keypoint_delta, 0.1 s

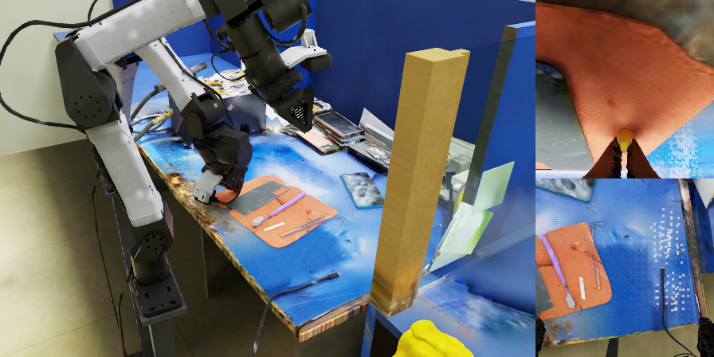R 44 298 743, 45 87 19, 39 0 -92, 94. L -79 590 988, 30 87 40, -77 -2 63, 6. Camera 606, 0 50 87, 100 0 0

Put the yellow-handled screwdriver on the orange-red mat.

R500500500 L496497500497498509516498493
